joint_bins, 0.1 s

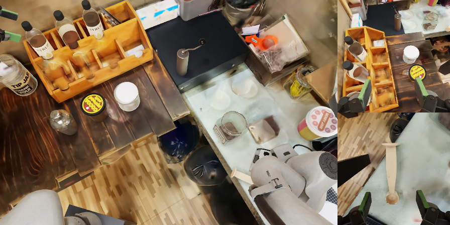R joints -27 -18 25 -162 26 143 -103, 364 -310 123, 2 13 -99, 99 -15 0, 81. L joints -57 -40 73 -96 -6 99 75, 498 533 532, 41 -59 -69, -82 -57 0, 77. Camera 144 0 1051, 38 10 -92, 26 -97 0

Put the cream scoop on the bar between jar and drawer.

128 127 126 127 129 128 126 231 128 128 128 128 128 128 128 216
